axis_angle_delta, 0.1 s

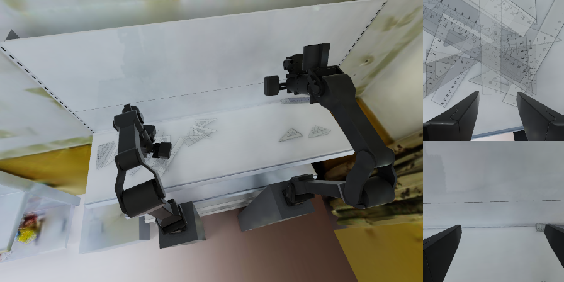R 362 -239 279, 78 -1 -63, -2 -100 0, 86. L 262 298 79, 0 4 -100, -29 -96 -3, 37. Camera -85 118 754, 47 -10 -87, -21 -98 0

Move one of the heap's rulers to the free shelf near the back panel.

right position: 0.0 0.0 0.0
left position: -0.5 1.1 -0.7; rotation: -0.65 0.17 0.74 3.6; gripper: 3.7
